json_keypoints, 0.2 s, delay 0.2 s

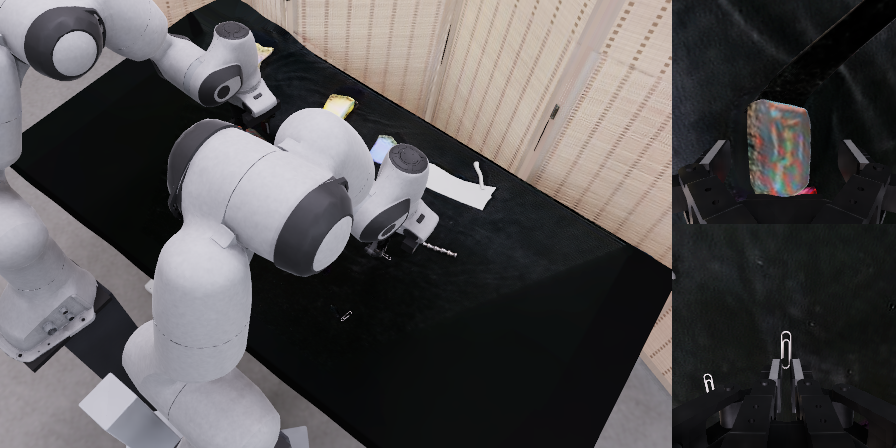R 487 -236 49, -1 9 -100, -100 -5 1, 7. L 565 209 30, -1 0 -100, -98 19 0, 76. Camera -70 -540 1130, 43 33 -84, 60 -80 0
{"right": {"points": [488.8, -247.4, 168.2, 500.8, -235.5, 48.6, 474.1, -236.7, 48.8]}, "left": {"points": [566.0, 208.8, 149.9, 518.2, 217.7, 30.1, 612.5, 199.5, 29.7]}}

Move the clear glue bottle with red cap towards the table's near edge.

{"right": {"points": [464.8, -233.2, 233.5, 473.5, -164.6, 134.9, 453.2, -165.2, 134.8]}, "left": {"points": [569.8, 207.8, 144.8, 550.4, 211.1, 24.9, 588.1, 203.9, 24.7]}}
